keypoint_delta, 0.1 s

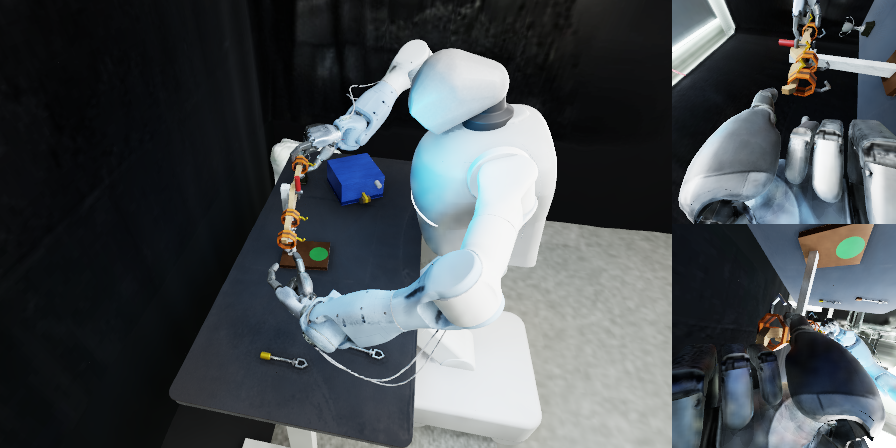R -113 709 1070, -63 66 -40, 72 70 2, 49, tips -58 -64 200, -56 -124 201, -27 -76 98, -7 -80 92, 11 -87 83. L -120 759 684, -5 -22 98, -70 71 12, 63, tips -56 60 200, -56 135 200, -22 76 100, -3 78 94, 16 85 83. Camera 973, 0 67 74, 100 0 0

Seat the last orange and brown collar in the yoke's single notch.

R499503500535535501465467499i500500500 L500500500497503500503497500t500500500i500499500
